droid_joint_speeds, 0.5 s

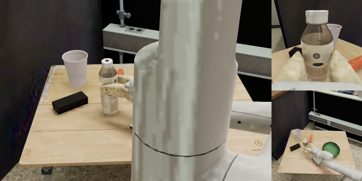R joints -39 83 84 93 -136 6 -125, 602 93 114, 64 75 -17, 76 -65 1, 71. Camera -379 105 737, 83 -8 -55, -10 -99 0

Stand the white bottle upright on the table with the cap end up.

[-0.03, -0.02, 0.00, 0.03, 0.01, 0.00, 0.00, 0.33]
